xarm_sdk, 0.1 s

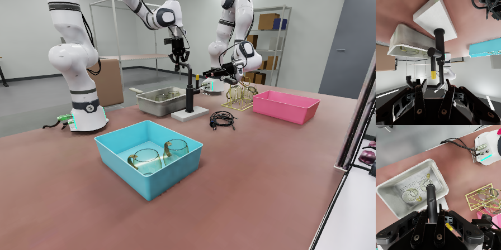R 81 36 275, 7 13 -99, 37 92 14, 27. L 245 85 242, -53 -83 -20, 84 -54 3, 54. Camera 990 -823 429, -64 65 -40, 71 70 1
right.set_servo_cartesian([81.0, 36.0, 274.5, 171.7, 0.9, 158.2])
right.set_gripper_position(266)
left.set_servo_cartesian([245.0, 85.1, 241.8, 172.4, 78.3, 49.7])
left.set_gripper_position(521)

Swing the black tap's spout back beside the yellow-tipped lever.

right.set_servo_cartesian([98.4, 67.0, 274.6, 172.0, 0.2, 145.9])
right.set_gripper_position(271)
left.set_servo_cartesian([235.1, 94.0, 240.3, 172.8, 76.8, 49.6])
left.set_gripper_position(523)
